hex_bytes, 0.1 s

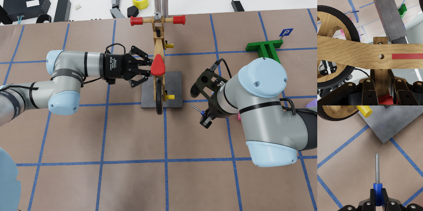R 120 640 251, -16 97 16, 62 -2 78, 12. L -36 574 388, 97 24 7, 1 -33 94, 20. Camera 801, -5 91 41, 100 6 0

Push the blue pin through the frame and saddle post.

8CC8D47DB83B81C6C5FFF800800800800800800FFF
